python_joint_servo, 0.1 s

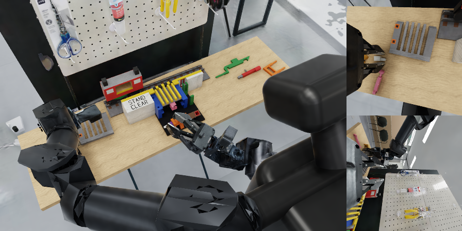R joints -1 -16 55 -95 0 -24 -23, 374 104 304, 78 55 30, 57 -82 4, 35. L joints -66 44 -93 -54 7 19 -62, 526 417 120, 0 0 -100, -99 -17 0, 27. Camera -75 335 1080, 50 -26 -83, -45 -89 0
right.servo_j([-0.022, -0.285, 0.967, -1.662, 0.001, -0.416, -0.405])
right.gripper.move(0.035)
left.servo_j([-1.158, 0.769, -1.629, -0.944, 0.118, 0.333, -1.076])
left.gripper.move(0.027)

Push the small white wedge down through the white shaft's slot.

right.gripper.move(0.036)
left.servo_j([-1.158, 0.765, -1.628, -0.928, 0.123, 0.319, -1.081])
left.gripper.move(0.000)
